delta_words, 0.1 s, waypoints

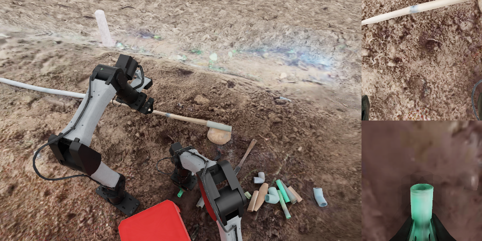R 12 889 383, -4 100 -9, 85 -1 -52, 15. L -162 584 598, 23 89 39, 86 0 -51, 98. Camera 1254, 0 75 66, 100 0 0

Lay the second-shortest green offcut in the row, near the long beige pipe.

R left 1 up 2 away 3 tipaway 1 tipright 1 close 6 L right 0 tipaway 0 open 1
